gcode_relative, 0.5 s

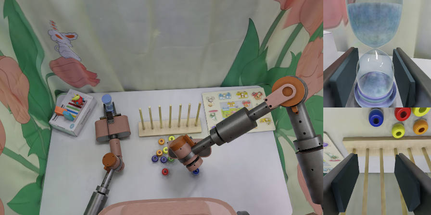R 395 -86 130, 57 1 -82, 0 100 0, 36. L 610 238 44, 98 18 -6, 18 -98 -1, 32. Camera -8 -2 1171, 47 0 -88, -4 -100 -2

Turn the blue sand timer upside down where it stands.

T1 G91 G1 X0.0 Y0.0 Z0.0 A0.0 B0.0 C0.0 S36.8
T2 G91 G1 X0.6 Y-0.2 Z47.0 A-31.9 B-5.5 C3.0 S21.6
